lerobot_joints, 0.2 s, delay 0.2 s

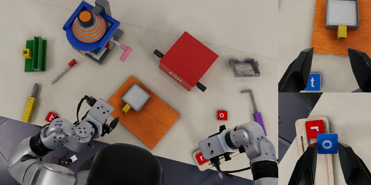R joints -37 -89 45 1 13 -28 74, 168 -223 42, -24 34 -91, 85 53 -2, 29. L joints -14 42 -11 -49 -100 67 69, 204 88 61, 61 -29 -74, -44 -90 -1, 52. Camera 85 -28 911, 23 5 -97, 21 -98 0
{"right_j1.pos": -36.7, "right_j2.pos": -88.8, "right_j3.pos": 45.3, "right_j4.pos": 1.0, "right_j5.pos": 13.2, "right_j6.pos": -27.7, "right_j7.pos": 74.5, "right_grip.pos": 36, "left_j1.pos": -14.4, "left_j2.pos": 42.5, "left_j3.pos": -11.3, "left_j4.pos": -49.5, "left_j5.pos": -99.8, "left_j6.pos": 67.0, "left_j7.pos": 68.5, "left_grip.pos": 63}

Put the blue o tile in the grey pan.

{"right_j1.pos": -40.3, "right_j2.pos": -87.0, "right_j3.pos": 44.8, "right_j4.pos": -11.4, "right_j5.pos": 16.0, "right_j6.pos": -4.2, "right_j7.pos": 71.2, "right_grip.pos": 21, "left_j1.pos": 3.3, "left_j2.pos": 52.9, "left_j3.pos": 9.0, "left_j4.pos": -54.1, "left_j5.pos": -97.0, "left_j6.pos": 66.2, "left_j7.pos": 49.2, "left_grip.pos": 64}
